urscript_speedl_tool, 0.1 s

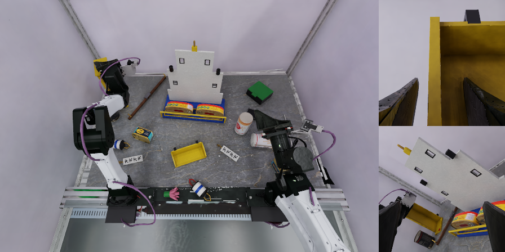R 247 570 358, -13 -23 96, 50 82 27, 84. L -442 588 656, -53 1 85, 0 100 -1, 44. Camera 857, -3 87 49, 100 3 0

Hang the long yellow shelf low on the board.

speedl(in_tool([-0.003, -0.001, -0.002, 0.00, 0.00, 0.00]), a=5) # right
rq_move(0) # right
speedl(in_tool([0.000, 0.000, 0.000, 0.00, 0.00, 0.00]), a=5) # left
rq_move(121) # left
